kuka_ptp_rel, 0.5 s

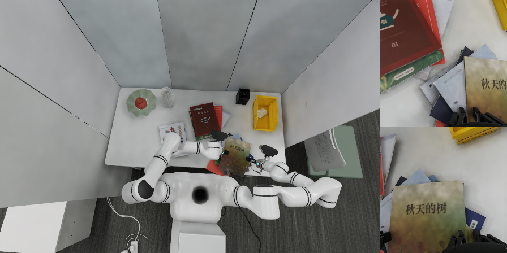R joints 6 55 -150 -109 -139 -26 251, 215 -323 54, 28 17 -95, -26 -94 -24, 19. L joints -79 -127 144 61 129 59 -258, 260 -153 58, 16 -29 -94, -25 -94 25, 14. Camera 16 49 1310, 30 1 -95, 6 -100 0

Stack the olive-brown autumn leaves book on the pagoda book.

R: PTP_REL {A1 0.00, A2 1.27, A3 -0.28, A4 1.35, A5 -0.38, A6 0.24, A7 -0.29}
R: GRIP(19.4)
L: PTP_REL {A1 -3.08, A2 1.12, A3 5.00, A4 -0.94, A5 -3.92, A6 -3.95, A7 -3.47}
L: GRIP(13.0)
